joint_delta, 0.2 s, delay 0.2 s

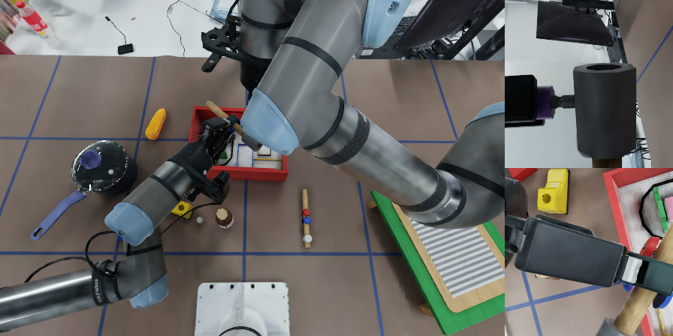R joints 45 -27 98 -133 133 -23, 448 -33 350, -24 6 -97, 93 -29 -25, 17. L joints -18 -120 -98 -161 -52 63, 489 22 298, 81 -55 -21, -19 9 -98, 23. Camera 188 -20 788, 36 -1 -93, 0 -100 1

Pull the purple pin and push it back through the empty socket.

R494495500509497507483 L500500500500500500477
